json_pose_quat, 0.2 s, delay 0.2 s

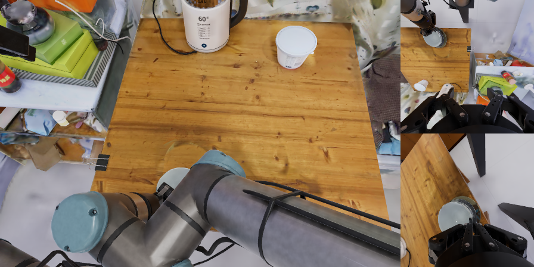R 212 131 98, 27 -16 -95, -82 47 -31, 4. L 370 363 428, 47 -1 -88, -1 100 -1, 87. Camera 83 -6 758, 45 10 -89, 11 -99 -6
{"right": {"position": [0.212, 0.131, 0.098], "rotation": [0.077, -0.495, 0.854, -0.139], "gripper": 0.004}, "left": {"position": [0.370, 0.363, 0.428], "rotation": [0.242, -0.008, 0.970, -0.005], "gripper": 0.087}}

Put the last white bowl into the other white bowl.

{"right": {"position": [0.208, 0.133, 0.112], "rotation": [0.078, -0.495, 0.854, -0.139], "gripper": 0.050}}
